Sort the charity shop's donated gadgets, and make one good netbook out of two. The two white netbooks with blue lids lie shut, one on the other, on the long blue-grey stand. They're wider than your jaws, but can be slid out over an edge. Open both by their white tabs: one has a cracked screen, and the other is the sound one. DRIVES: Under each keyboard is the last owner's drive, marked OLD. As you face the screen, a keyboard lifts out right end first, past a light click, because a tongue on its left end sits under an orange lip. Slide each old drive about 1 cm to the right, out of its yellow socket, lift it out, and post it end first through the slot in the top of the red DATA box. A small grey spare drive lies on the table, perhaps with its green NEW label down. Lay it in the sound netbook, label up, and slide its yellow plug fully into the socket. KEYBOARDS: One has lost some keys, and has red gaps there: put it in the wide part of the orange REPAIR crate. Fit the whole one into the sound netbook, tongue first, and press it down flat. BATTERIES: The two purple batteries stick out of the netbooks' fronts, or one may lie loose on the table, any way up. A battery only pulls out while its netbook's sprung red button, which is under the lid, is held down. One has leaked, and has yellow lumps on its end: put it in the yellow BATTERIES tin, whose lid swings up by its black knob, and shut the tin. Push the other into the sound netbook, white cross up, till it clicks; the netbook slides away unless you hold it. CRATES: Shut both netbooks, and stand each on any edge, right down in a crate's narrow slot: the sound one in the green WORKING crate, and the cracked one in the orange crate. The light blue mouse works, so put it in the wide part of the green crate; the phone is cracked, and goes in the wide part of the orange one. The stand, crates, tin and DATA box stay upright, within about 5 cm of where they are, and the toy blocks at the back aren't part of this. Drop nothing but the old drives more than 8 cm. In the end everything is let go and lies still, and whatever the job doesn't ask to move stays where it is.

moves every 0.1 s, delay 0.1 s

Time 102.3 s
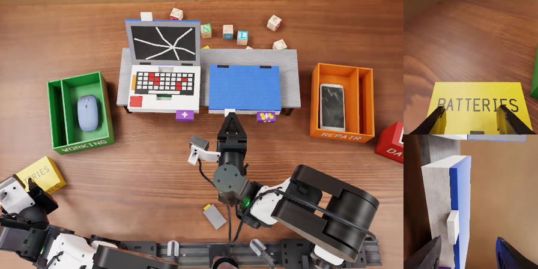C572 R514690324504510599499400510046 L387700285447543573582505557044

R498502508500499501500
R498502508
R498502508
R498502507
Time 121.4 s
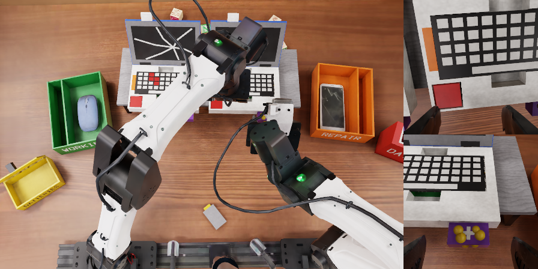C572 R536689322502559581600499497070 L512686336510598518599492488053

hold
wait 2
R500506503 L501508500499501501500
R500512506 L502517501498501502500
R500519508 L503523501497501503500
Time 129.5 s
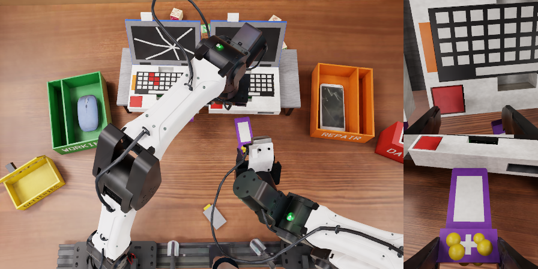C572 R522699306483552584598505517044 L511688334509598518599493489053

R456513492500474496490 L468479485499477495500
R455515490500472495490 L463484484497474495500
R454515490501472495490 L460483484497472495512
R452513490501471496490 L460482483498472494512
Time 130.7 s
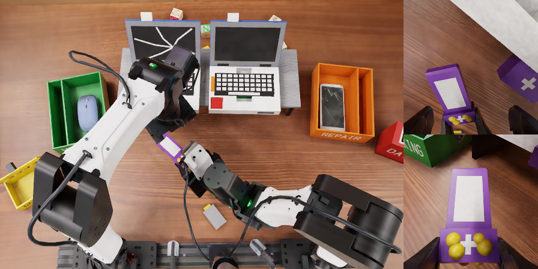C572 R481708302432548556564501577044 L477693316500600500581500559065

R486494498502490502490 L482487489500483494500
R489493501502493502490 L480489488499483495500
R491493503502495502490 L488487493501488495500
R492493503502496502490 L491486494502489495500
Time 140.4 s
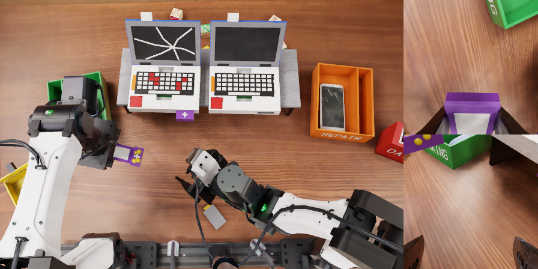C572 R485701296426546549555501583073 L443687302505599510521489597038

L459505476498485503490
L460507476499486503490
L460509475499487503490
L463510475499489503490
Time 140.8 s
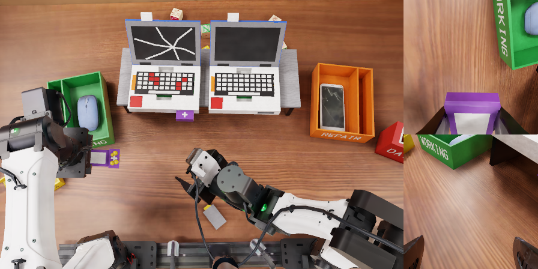C572 R485701296426546549555501583073 L429686297501599514500486599038

L463511476499489503490
L462511478500489503490
L463512479499489502490
L465516479500489502490
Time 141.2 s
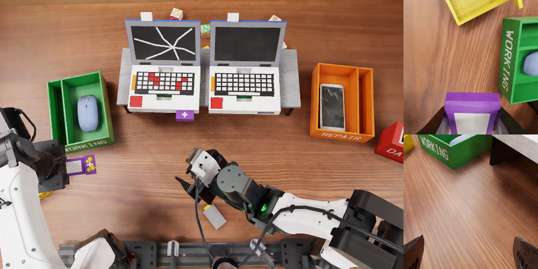C572 R485701296426546549555501583073 L415686291494598517483482597038

L466520479500488501490
L472522480500490500490
L474524481500489499490
L474527482500489499490
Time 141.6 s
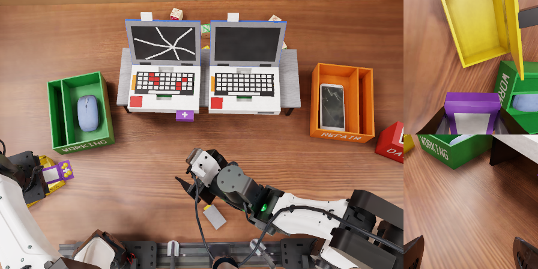C572 R485701296426546549555501583073 L402689286486597520468476592038

L476529483500489497490
L488525487499494496490
L492523489499495495490
L493522490500496496490
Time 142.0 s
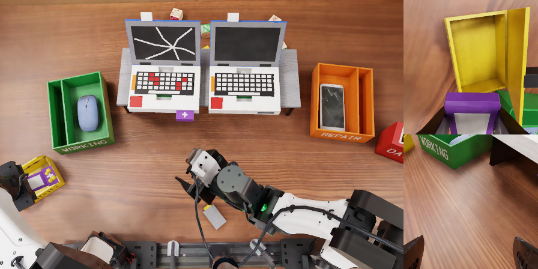C572 R485701296426546549555501583073 L392693282480596520457473586038

L492523490500495496490
L496523490499496495490
L497521492499497495490
L499520493499498495490
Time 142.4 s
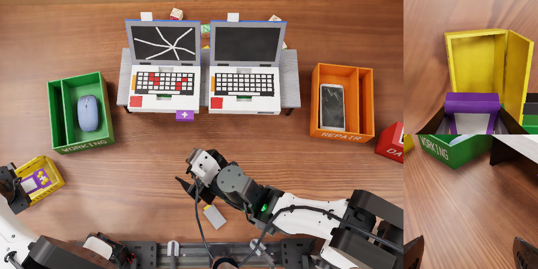C572 R485701296426546549555501583073 L388695280478595521452471582038

L500519493499498495490
L500519493499498495490
L500519493499498495490
L502519493499498495490
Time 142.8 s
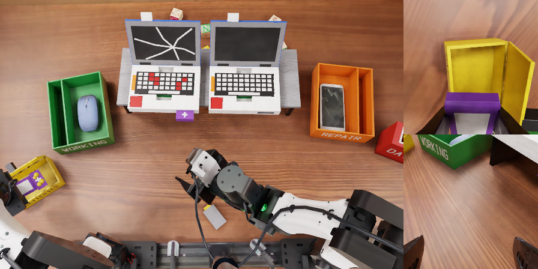C572 R485701296426546549555501583073 L385696279477595521449470580038

L504518494499499495490
L506516496499500495490
L507515496499500495490
L507515496498500495490
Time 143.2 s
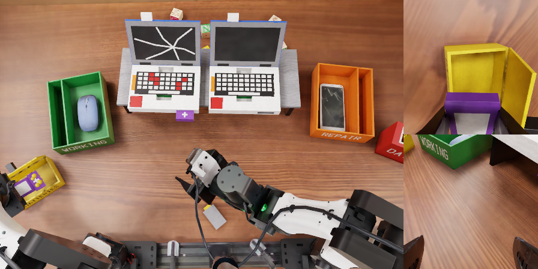C572 R485701296426546549555501583073 L384697278477595521447469579038

L507515496498500495490
L507515496498500495490
L506512497499500496490
L503507498
L501503500
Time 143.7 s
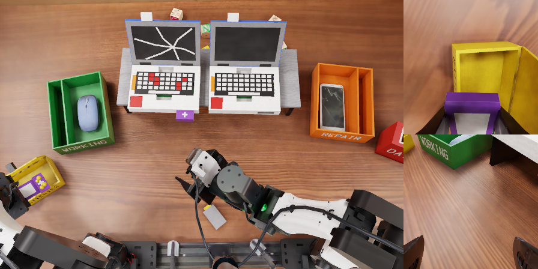C572 R485701296426546549555501583073 L385700278480596520446473580038

hold
hold
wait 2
L496507503
L492513507
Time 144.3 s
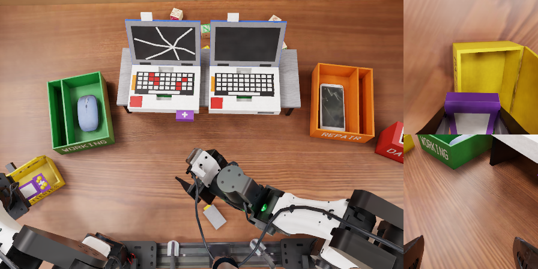C572 R485701296426546549555501583073 L385701278480596520446472579038

L492515510500500500490
L494512512
L494509513
L494508514
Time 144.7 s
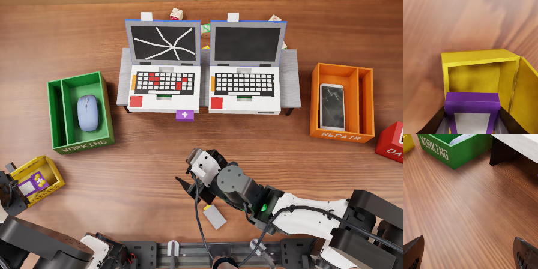C572 R485701296426546549555501583073 L382706280480596520447472580038

L494508511
L494506509
L495505507
L497503505
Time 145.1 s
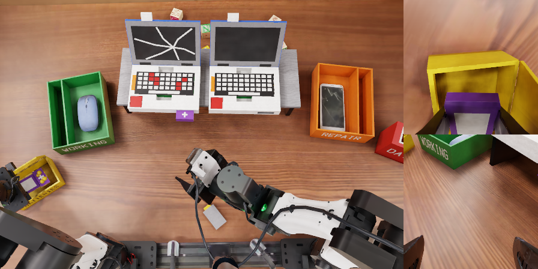C572 R485701296426546549555501583073 L380710283481596521447472580038

L499504504
L499506504
L499508504
L500509503
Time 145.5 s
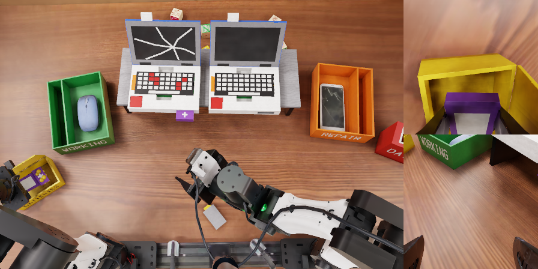C572 R485701296426546549555501583073 L379711284480596521447471580038

L501506503
L502503503
L502500502
L501500502
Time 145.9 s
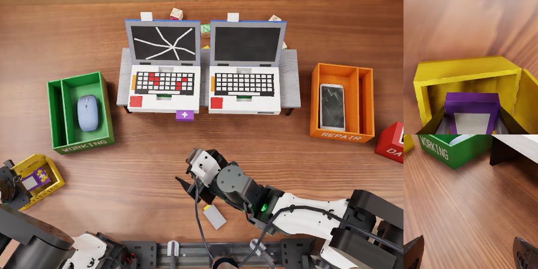C572 R485701296426546549555501583073 L379713284480596521446472580038

L501500502
L501500502
hold
hold
hold
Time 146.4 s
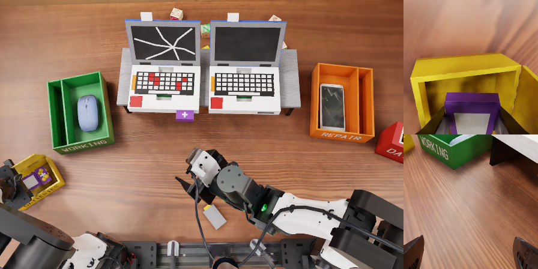C572 R485701296426546549555501583073 L379713285481596521446472579038

hold
hold
L499500500499500500514
L499500500499500500510
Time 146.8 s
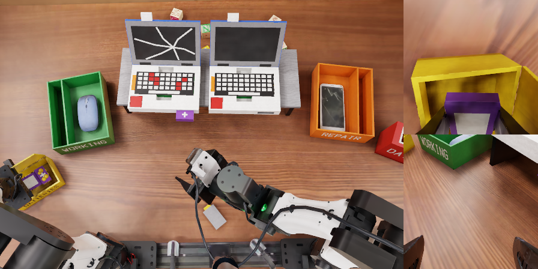C572 R485701296426546549555501583073 L379713285480596521446472579038

L499499500500500501509
hold
hold
hold
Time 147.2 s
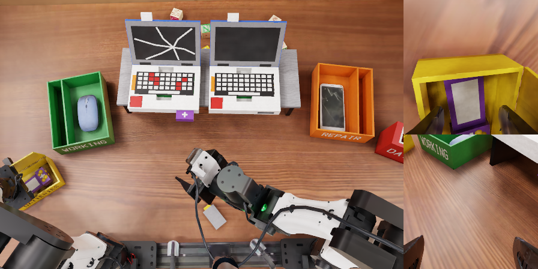C572 R485701296426546549555501583073 L379713285480596520446472579048

R496486514500495498500 L502487497
R491472529500490495500 L505476494500500500500
R481450543502484497500 L506466492
R473436548505479500500 L501458494501500504500
R475448543505478500500 L501454495501504505500
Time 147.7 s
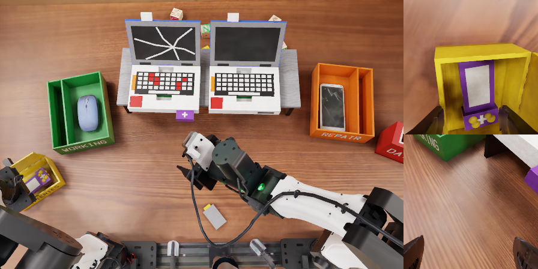C572 R485697304429557542551501586073 L384709282484597518445477580048

R477464539505479500500 L501451494500507505500
R480483535503481498500 L500451494500509505500
R482492535502483497500 L500451494499510505500
R483491537503484498500 L501451493499511504500
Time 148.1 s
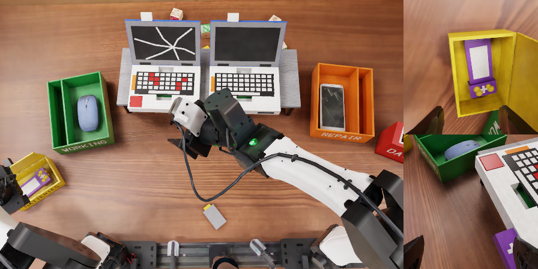C572 R480688317426560530537499593073 L387696280486598517449478583048

R484492540503485499500 L502449493498512504500
R488493531503488500500 L499460495500509505500
R488494532503488500500 L500461496499511505460
R487495535502487499500 L505459494498512503460
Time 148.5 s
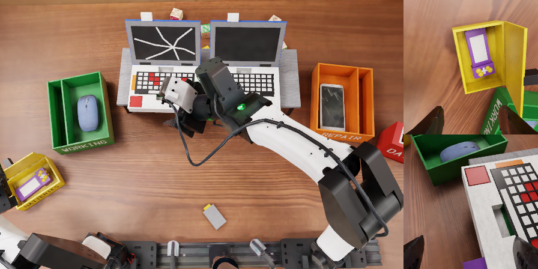C572 R476687327426564521526498597073 L389683278487598515458481589037

R485495544503486499500 L505452494497514503475
R486496547503486498500 L501462499497517504493
R486497548504485498500 L498475502497519503500
R486496546504485499500 L499487502496519500500
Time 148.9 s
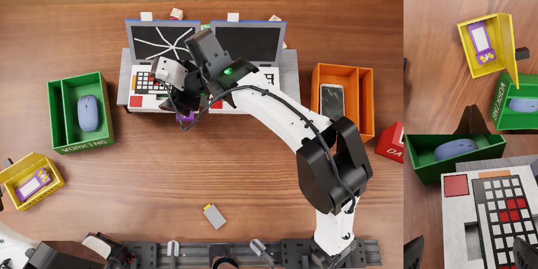C572 R472687339429569511515500599073 L392670276489598513469484594000

R491497532505489502500 L500491504494522498500
R495498519505492504500 L500491507494525499500
R498499509503495504500 L498493509494528499500
R498498508501496503500 L498495509493528499500
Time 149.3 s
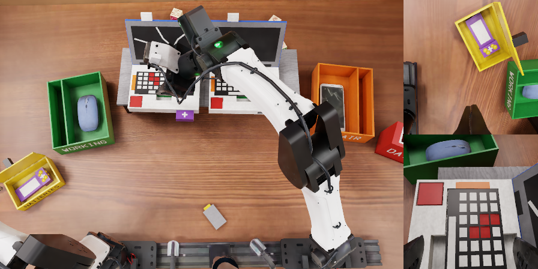C572 R469686347429570507506497600073 L392668278494599509489490599000

R499501507500497503500 L498497509493529498500
R499502508500498503500 L497497510493529498500
R501503506 L495499520494529498500
R501502505 L494503532494529498500
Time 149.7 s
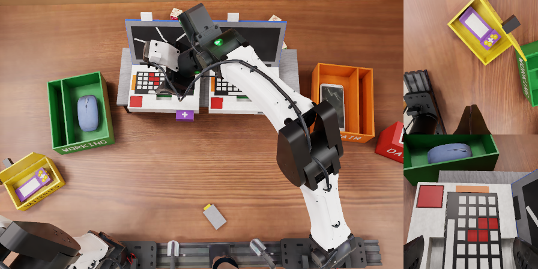C572 R469686348428569505504497600073 L392668282499600503516497599000

R500499503 L495503525496520498500
R499497502 L494507519496519497500
R499498501 L492509516496521497500
L489515521496525496500
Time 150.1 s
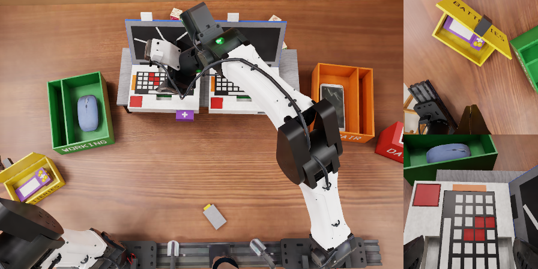C572 R469686349427568505504497600073 L390671290502600497538501593000

L488521523495527494500
L486523523495528494500
L485524524496529494500
L486524524496529494500
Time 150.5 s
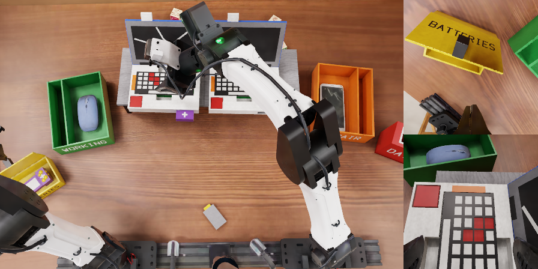C572 R469686349427568505504497600073 L387678297508599490560504580000

L486524523496529494500
L490516515498521496500
L492516511499515498500
L493514509501510499500
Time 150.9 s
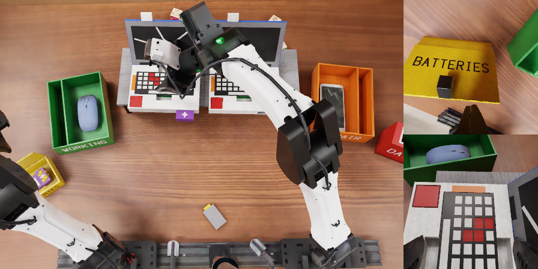C572 R469686349427568505504497600073 L384687303511598483577503563000

L494517509500508499500
L497514505500506498500
L499514502499504498500
L501513500499503498500
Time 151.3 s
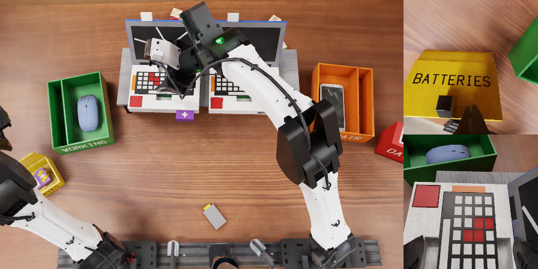C572 R469686349427568505504497600073 L382690306509598483581502558000

L502515498498502498500
L503515498498502498500
L503515498499502498500
L503515498499502497500
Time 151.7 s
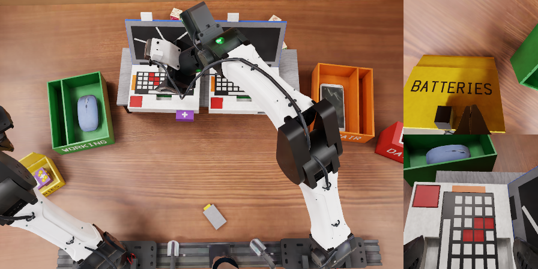C572 R469686349427568505504497600073 L382693306509598483581503558000

L503514498499502497500
L503510499499502498500
L503508498499502497500
L503506498499502497500
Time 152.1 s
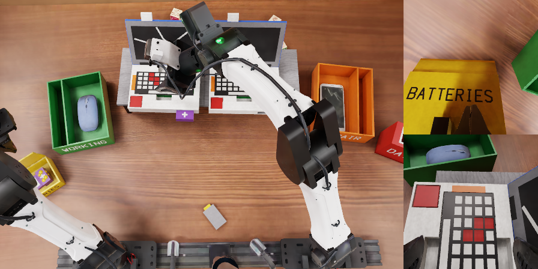C572 R469686349427568505504497600073 L382696306509598483582503558000

L503506499499502498500
L503506499499501498500
L503506499
L502504499
L502504499
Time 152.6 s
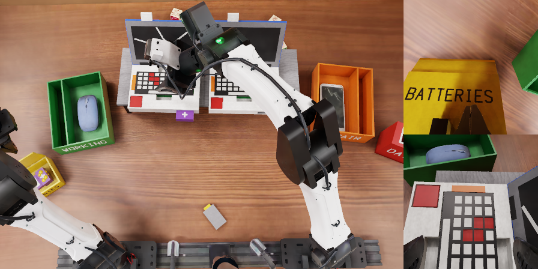C572 R469686349427568505504497600073 L382696306509598483582503557000

L501503500
hold
hold
hold
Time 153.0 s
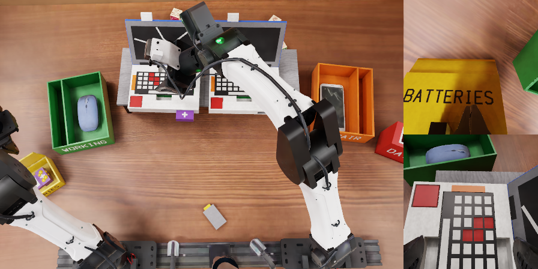C572 R469686349427568505504496600073 L382697305510598482583502556000

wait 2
L507502490501500501500
L514504479502500502500
L520503470505500504500
L518496471511500508500
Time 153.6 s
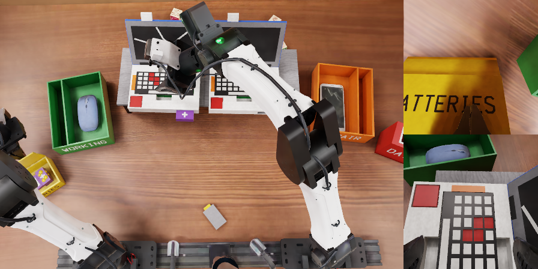C572 R469686349427568505504496600073 L386703302511598481583502556000

L515499473514500510500
L513505475513500508500
L511506481510500505500
L508506487508500504500
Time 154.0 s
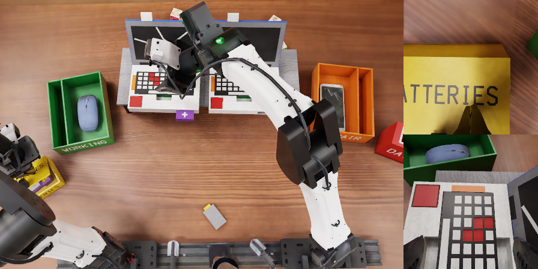C572 R469686349427568505504496600073 L391706294500600493583504555000

L505505492508499504500
L503504494508499503500
L502502495507499503500
L501500496506499502500
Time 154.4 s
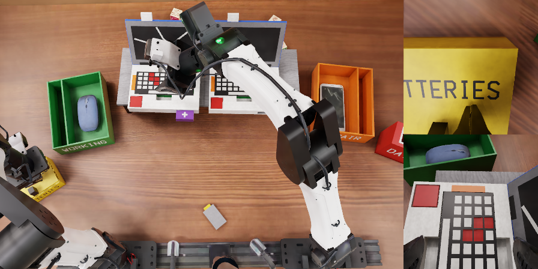C572 R469686349427568505504496600073 L393711291497600499583503555000

L501499497505499502500
L500499498505499502500
L500502498505499502500
L500505498504499501500
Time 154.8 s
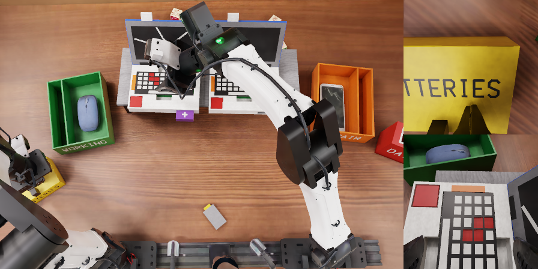C572 R469686349427568505504496600073 L393712290494600503584503555000

L500505497503499500500
L501505497
L502505496
L502505496
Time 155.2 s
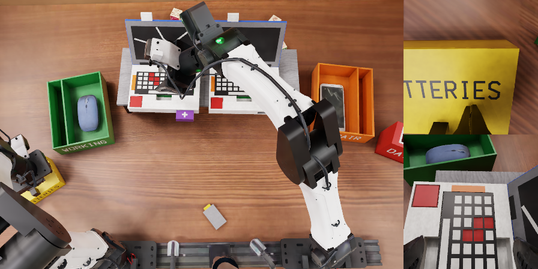C572 R469686349427568505504496600073 L393712291492600505584504555000

L502505496
L502505496
L502505496
L502505496
R500507500499500499500 L498491500504499503500
R500512501 L496480502507499507500
R500513501498500499500 L495478503508499507500
R500513500497500498500 L493472505509499509500
R501512499497500498500 L493473505508500508500
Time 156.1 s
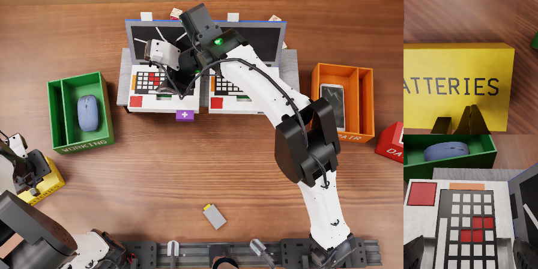C572 R469689349428569505504497600073 L392709291488599509583505555000

R501510499 L494474504507500508500
R501506499 L494475504507500507500
R501505499 L494477504506500507500
R501505499 L495481503505500506500
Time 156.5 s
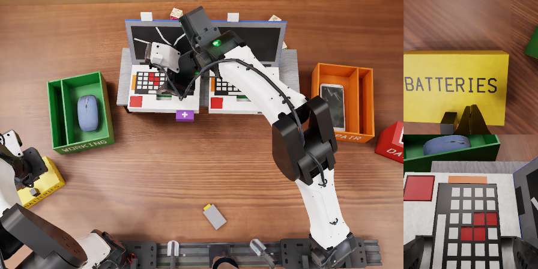C572 R469692349428570504504499600073 L391704292482597515583507555000

R501508498498500499500 L495485503504500504500
R502512498497501498500 L496487502503499504500
R501514498496501498500 L496488502503499503500
R501514499496500498500 L495488502503499503500
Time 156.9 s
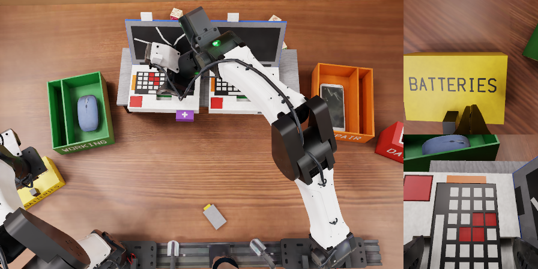C572 R469693350428570503504499600073 L391703293481597516583507555000

R501512499497500498500 L495488502503499503500
R501506499 L496488502503500503500
L496490502502500503500
L497493502
